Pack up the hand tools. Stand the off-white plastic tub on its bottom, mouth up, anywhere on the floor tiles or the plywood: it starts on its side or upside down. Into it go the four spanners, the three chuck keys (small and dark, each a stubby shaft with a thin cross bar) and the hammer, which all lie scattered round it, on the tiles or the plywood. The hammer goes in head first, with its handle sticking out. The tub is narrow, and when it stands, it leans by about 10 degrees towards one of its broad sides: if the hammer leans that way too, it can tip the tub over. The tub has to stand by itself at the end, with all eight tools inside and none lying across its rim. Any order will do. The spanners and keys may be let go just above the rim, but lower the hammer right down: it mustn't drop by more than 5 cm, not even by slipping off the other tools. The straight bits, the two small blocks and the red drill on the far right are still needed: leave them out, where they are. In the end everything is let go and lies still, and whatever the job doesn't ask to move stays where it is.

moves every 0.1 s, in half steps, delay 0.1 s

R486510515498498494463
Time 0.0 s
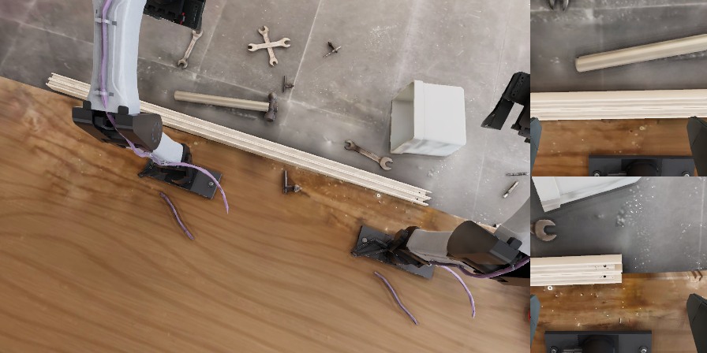C578 R619657312514590541593502464087 L452655371515589543594501466087

R472518530498496488463
R459532541496496476479
R454538540495496466500
R469526521496502470500
R478524516497504465500
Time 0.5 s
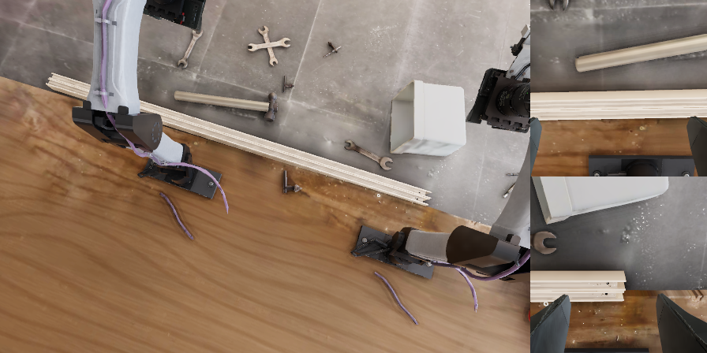C578 R609667321523590537596487473050 L452655371515589543594501466087

R480528521499504460500
R480520517499502466500
R485526518498504463500
R484532527499502460500
R484530522499502465500
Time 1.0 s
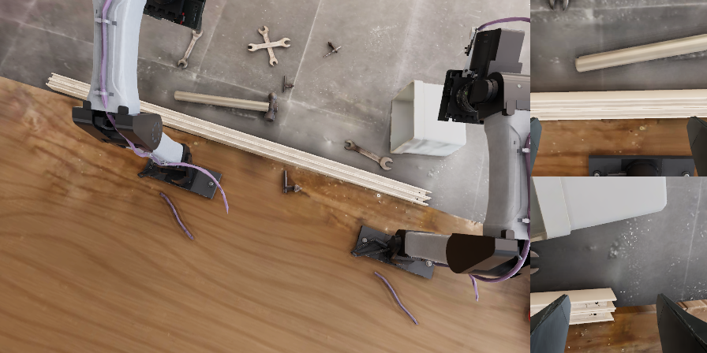C578 R603674327538585537592468478050 L452655371515589543594501466087

R487538523496502463500
R485544530497500459500
R487538523497500465500
R487542523496500463500
R485542530499500458500
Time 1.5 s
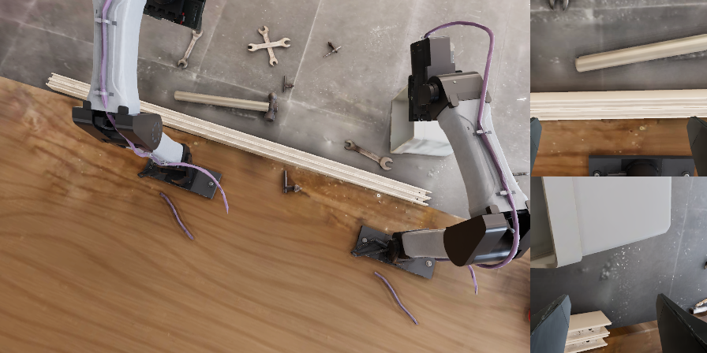C578 R598685332553577535585449485050 L452655371515589543594501466087

R485534526499498465500
R487542525496498463500
R489538531500498462500
R488534527501498464500
R494534521499498465500
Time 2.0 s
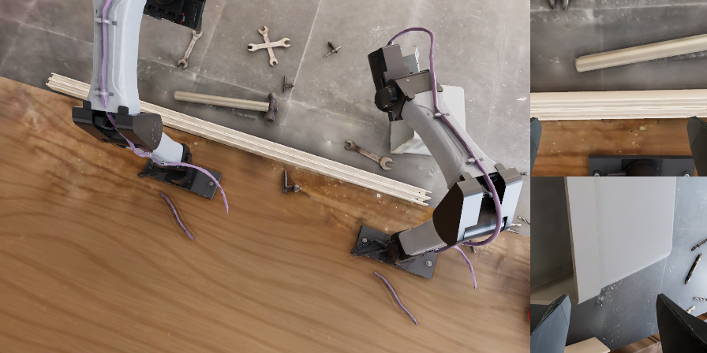C578 R593696338566566535573432492050 L452655371515589543594501466087

R499524522502498468500
R499522523501498472500
R499518517500496475500
R501514515499496477500
R501504508500498481500
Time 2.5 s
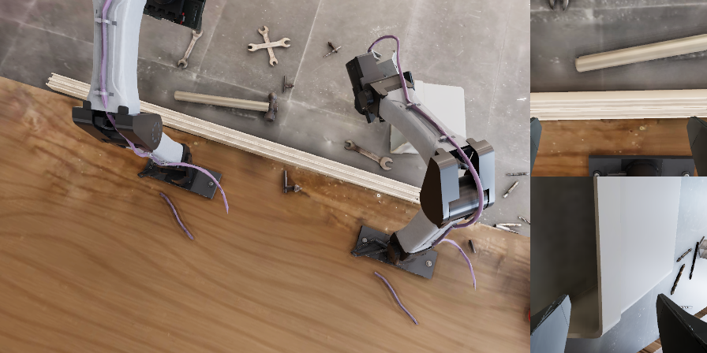C578 R592703342574557536562422495050 L452655371515589543594501466087

R503502508499498484500
R505502509501498485500
R506506511501496485500
R509508508499496484500
R511510507496496482500
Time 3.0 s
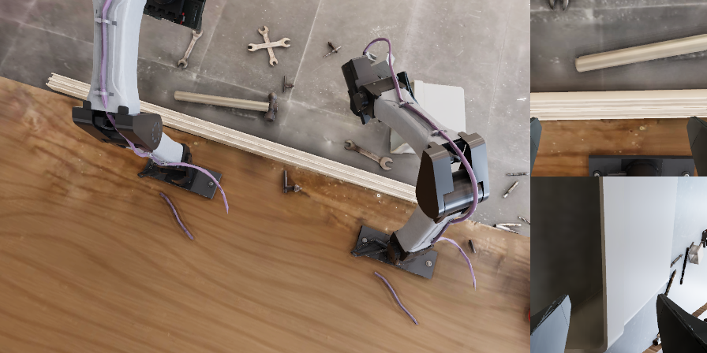C578 R593705343576553537558419495050 L452655371515589543594501466087

R508504504497498486500
R507498502498498488500
R504494501499500492500
R504494501499500492500
R504494501500500494500
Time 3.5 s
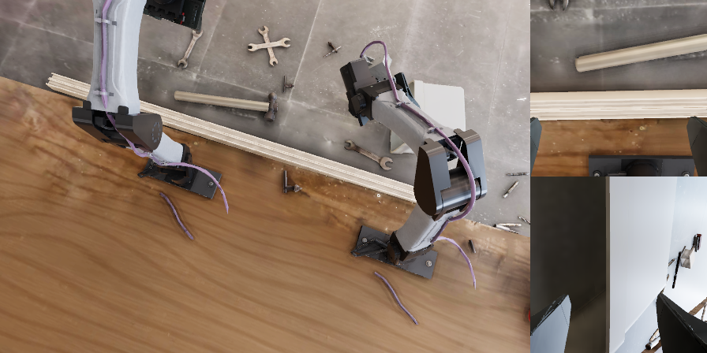C578 R594706344578551537556417497050 L452655371515589543594501466087

R503494501500500494500
R503494501500500494500
R503494501502500493500
R503494501502500493500
R503496501502500493500
R503494501502500493500
R503494501502500493500
R503494501500500494500
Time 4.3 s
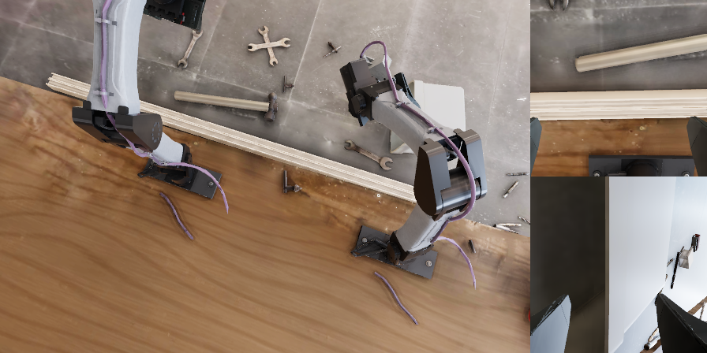C578 R594706344578551537555417498050 L452655371515589543594501466087

R503494501
R517502507 L509506510500504500460
R531510511 L521512518502506499460
R544522511500500494500 L528518529502510499472
R559528508496502493500 L535524529499512498494
R556526505492502494500 L540532533501518497500
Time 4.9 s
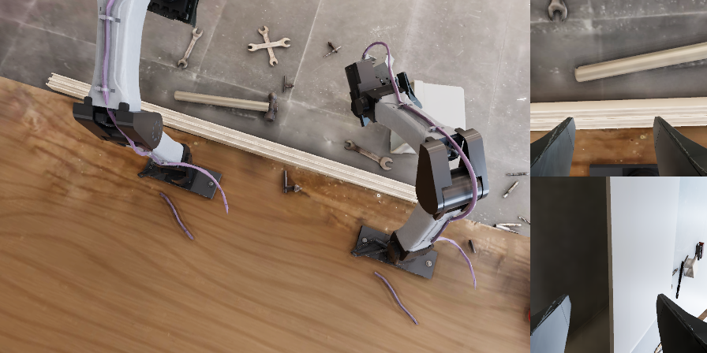C578 R598710347578549539555417494050 L455657375516588544593502463043

R547524503490500495500 L545540534503524497500
R528520501491498497460 L549544532503528497500
R515512499492498496460 L548546530501532497500
R506508500495498497468 L548548530501534497500
R504506501498500501486 L547550529503534497500
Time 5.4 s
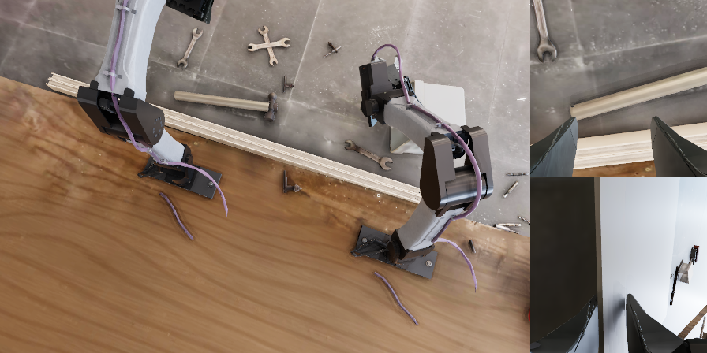C578 R604712347579548538552415498013 L463666383523587544587501452043

R503508501501500502488 L549552526503536497500
R501512502502502506488 L548552524503536497500
R520492498502502506489 L548554524503536497500
R539474496503500508490 L548556524503536497500
R557454494501498508490 L543550522501534497500
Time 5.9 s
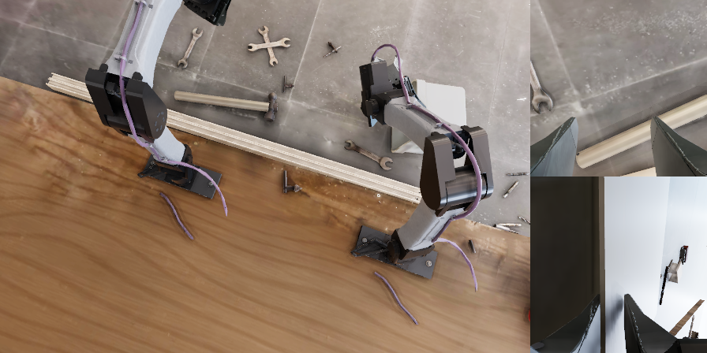C578 R606710347581546537550413498011 L470677390532584543578502437043

R567442493499496509491 L540546518501532497500
R558450496499492511494 L536538513503528497500
R523458501493476517500 L539542515503530497500
R494456506486462521500 L542548520504532494500
R474452511482454521500 L545558523503536495500
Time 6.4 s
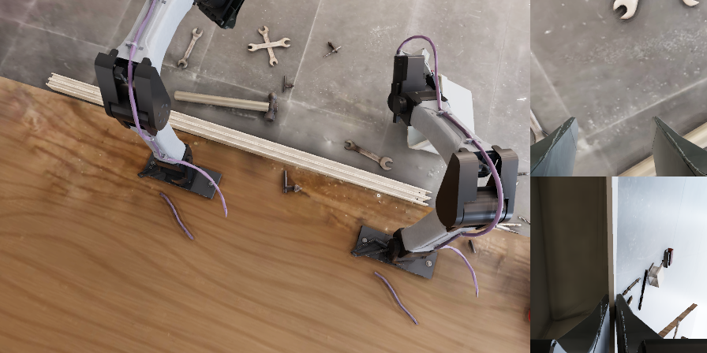C578 R616701345575552540556417504003 L476685396540583540568503427043

R463448516484450520500 L544562519503536497500
R455448523487448519498 L546560518503538497500
R449446530488448521498 L546558517505538496500
R442446534490446520498 L546558518504538494500
R434448537492446521498 L546560517504538494500
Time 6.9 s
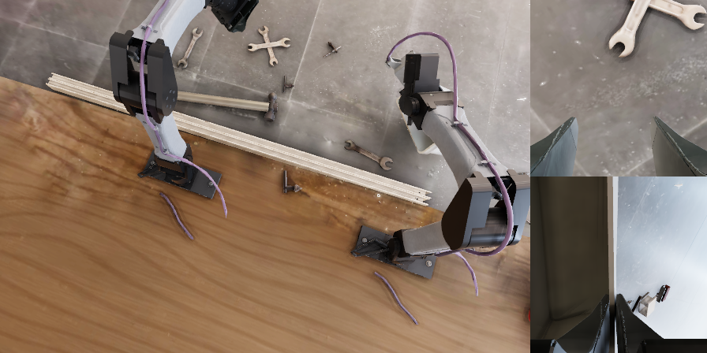C578 R609698345555569547560428535003 L482698402547581534554504416043

R430450536493446523498 L543562515504536494500
R423450536493446523498 L542564513504538494500
R416452538496444525498 L542564511504538494500
R411454538496444525498 L542564511504538494500
R408456539496444525498 L538556506504534494500
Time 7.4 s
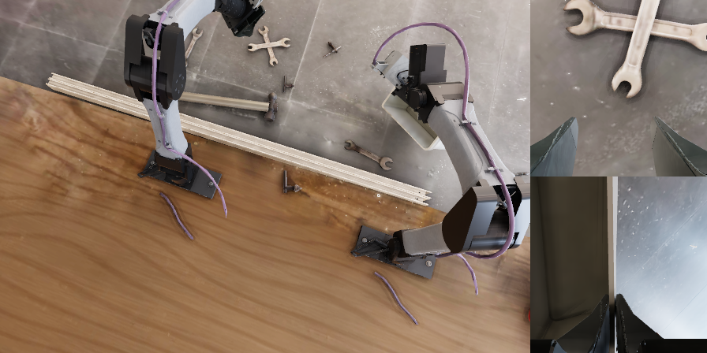C578 R596696347527583549555445563003 L488712407555580526537505407043

R409458538495444523498 L532548502504530494500
R410462540494446521498 L527538499506528494500
R412466540494446519498 L524536496504526494500
R412468540494446521498 L519526494503520495500
R412468540494446521498 L517516494501514496500
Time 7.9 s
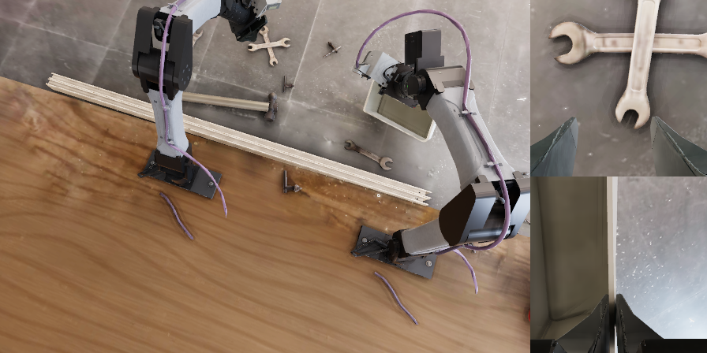C578 R583695350503590543541460582003 L490718408558578522527507404043

R413468537495446523498 L515508495501510496500
R411470536495446523498 L513506496501510496500
R412472533496446525498 L513506496501510496500
R412474533496446525498 L513506496501508496500
R415478530494444525498 L513506496501508496500
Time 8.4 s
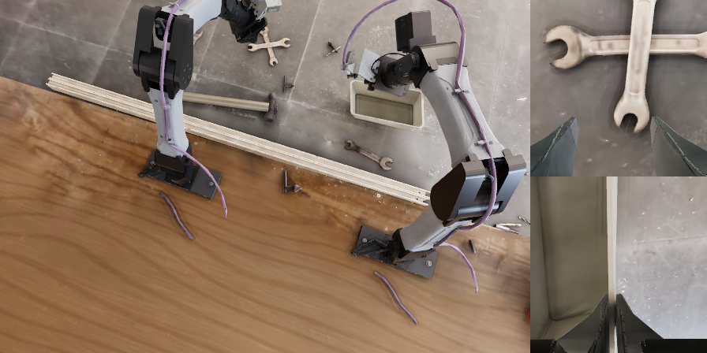C578 R570696354479594526517478596003 L490719408559578522525508404043

R415480530494444527498 L513506496499508496500
R419486529495444529498 L513506494499508496500
R420490526497446528498 L511506496499508496500
R425494523497448528498 L511504496499506496500
R431494521499452528498 L511504496499506496500
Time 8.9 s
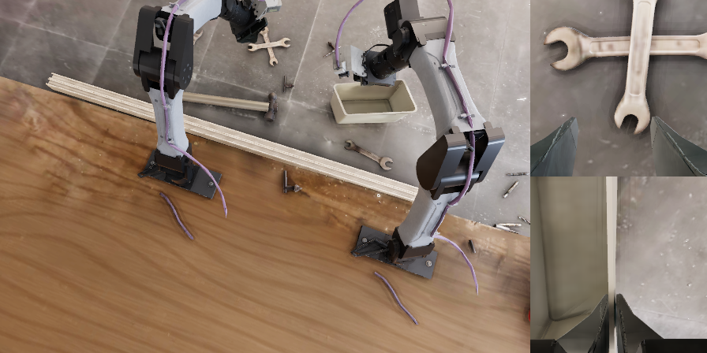C578 R560699356464593507492490599003 L490719408559578521525507403043

R439492518500460525498 L511504496499506496500
R452498514502472520498 L511504496499506496500
R461500509506482517498 L511504496499506496500
R470502504504488513498 L509502497501506497500
R471508501502492512498 L508500497
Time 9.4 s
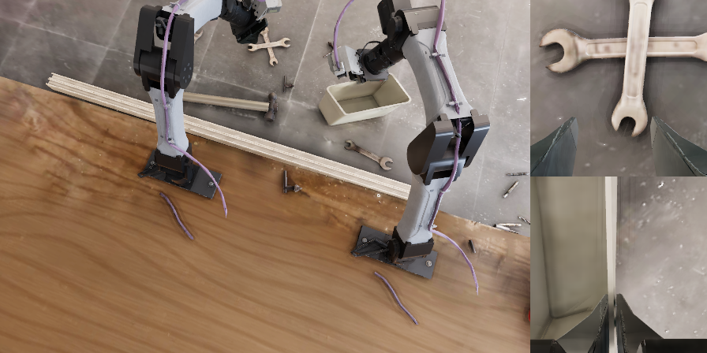C578 R557700358458591500479491597003 L491719408560578520524506403043

R470514499502492512498 L506498500
R472520499499492511498 L506498498
R472524499499492511498 L506498498
R472522499497492511498 L506498498
R472522499497492509498 L506498498
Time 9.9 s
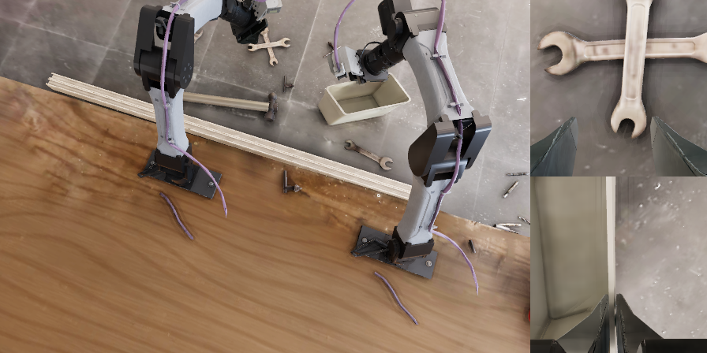C578 R556701358457590501479489597003 L491719407560577520523507403043

R474522498497492509498 L506498498
R474522498497492509498 L504500499
R474522498497492509498
R474522498497492509498
R474522498497492509498
R474522498497492509498
R474522498497492509498
R474522498497492509498
R474522498497492509498
R474522498497492509498
R474522498497492509498
R474514498497492509540 L512518498493506498500
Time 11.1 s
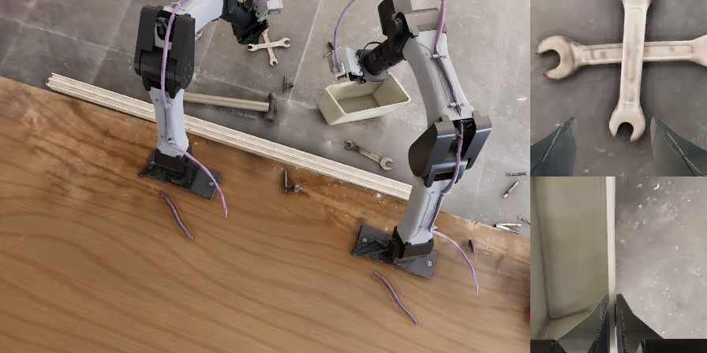C578 R556701358457590501478488597009 L492720407561577519522507403043

R474504498497492509540 L522538495485512499500
R474502498497494509526 L522550497485512499500
R475496500499494509500 L518544504492510496500
R478474499501494508500 L514526510499506496500
R482456497501496508500 L512518517503504495500
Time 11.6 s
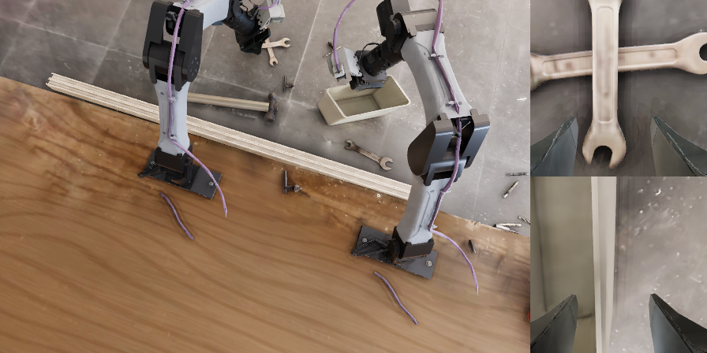C578 R556701357456590498477491597042 L494730405562578509517498401043

R487434500503496508500 L509520514
R491424503505496509500 L506524513
R492436496505498509500 L504516507502500499460
R496450489504502511500 L501516502498500501460
R501460470499506511500 L497516497497500503479
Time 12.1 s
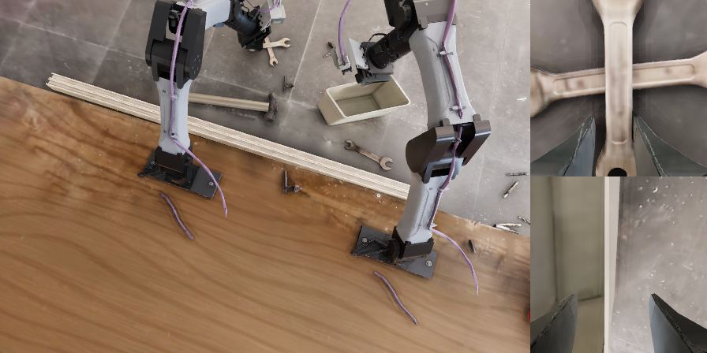C578 R556691356456590498476490597042 L495731407564577510516500401015

R505452458500508513500 L497516497497500503486
R513444439503514516500 L497516497497500503486
R519438430506518517500 L497516497497500503486
R520446426504520518500 L504488492
R520458426502520518500 L511458488
